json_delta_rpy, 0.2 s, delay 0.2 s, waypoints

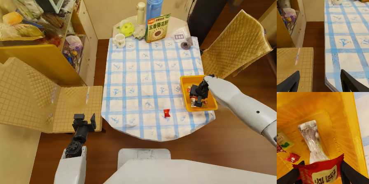R 510 -326 89, 0 0 -100, 30 95 0, 51. L 348 344 188, 89 0 -47, 0 -100 0, 61. Base. Head 0 66. Camera 161 59 959, 40 0 -92, 0 -100 0

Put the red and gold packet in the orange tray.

{"right": {"position": {"x": -2.0, "y": -12.0, "z": -20.0}, "rotation": {"roll": 0.1, "pitch": 0.6, "yaw": 5.1}, "grip": 0.53}, "left": {"position": {"x": 0.3, "y": -0.1, "z": 0.5}, "rotation": {"roll": 0.3, "pitch": 0.1, "yaw": 0.2}}, "base": {"forward": -0.8, "left": -0.9, "turn_left": 0.0}, "head": {"pan": 0.0, "tilt": 0.1}}
